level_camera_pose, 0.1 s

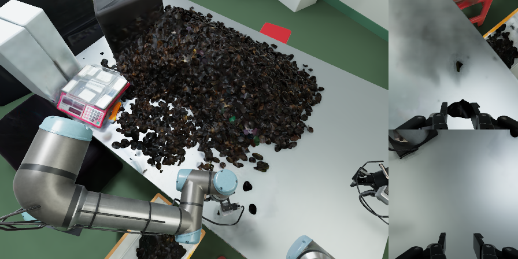R 621 779 142, 0 100 0, -69 0 73, 42. L 99 944 136, 0 100 -1, -97 -1 -23, 36. Camera 1018, 0 89 45, 100 0 0
R655695286500600500431500573042 L525736284500600499403499477036

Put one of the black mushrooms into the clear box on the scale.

L508728297499600499402499483035
